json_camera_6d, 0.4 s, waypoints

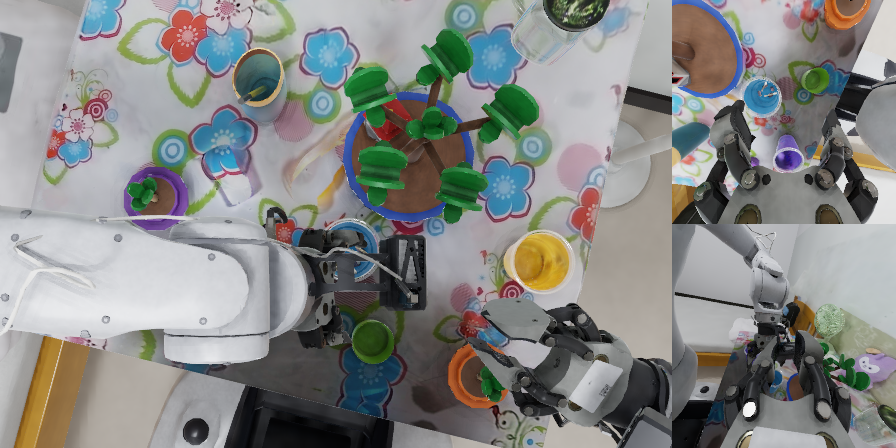R 118 85 509, -91 -39 -15, 42 -89 -20, 20. L 8 72 705, 39 8 92, 2 100 -10, 96. Camera 849, 2 -6 -100
{"right": {"position": [0.118, 0.085, 0.509], "rotation": [0.051, 0.247, -0.968, 0.418, -0.885, -0.204], "gripper": 0.020}, "left": {"position": [0.008, 0.072, 0.705], "rotation": [0.919, -0.054, -0.390, 0.017, 0.995, -0.097], "gripper": 0.096}}

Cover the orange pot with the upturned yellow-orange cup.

{"right": {"position": [0.118, 0.085, 0.509], "rotation": [0.050, 0.248, -0.968, 0.417, -0.886, -0.205], "gripper": 0.021}, "left": {"position": [0.142, 0.063, 0.758], "rotation": [0.664, -0.190, -0.723, 0.228, 0.973, -0.046], "gripper": 0.096}}
